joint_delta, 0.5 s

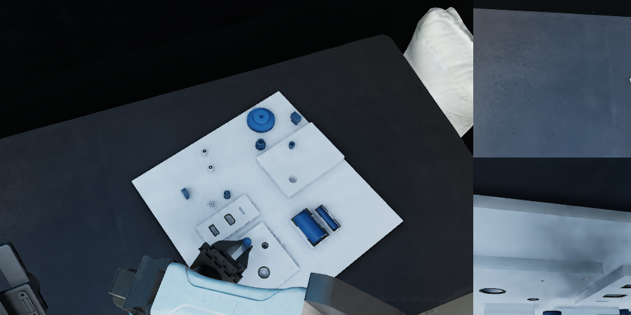R joints 50 126 92 -75 36 -59, 311 -79 64, 29 -57 -77, 90 44 2, 13. L joints 0 71 69 -41 0 -1, 330 250 208, 73 0 -69, 1 -100 2, 74. Camera 148 7 755, 42 -18 -89, -37 -93 1

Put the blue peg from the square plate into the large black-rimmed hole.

R500507498503503495487
